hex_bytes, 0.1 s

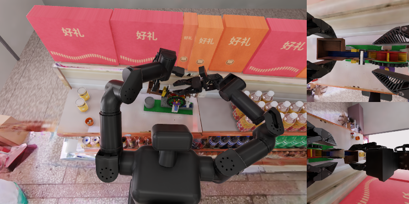R 136 868 636, -92 39 9, 9 0 100, 47. L 8 888 662, -23 97 3, -9 1 -100, 58. Camera 1088, 1 85 53, 100 -1 0

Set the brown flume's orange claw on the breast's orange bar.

7FA80282A8008008008758008008008008008008D3
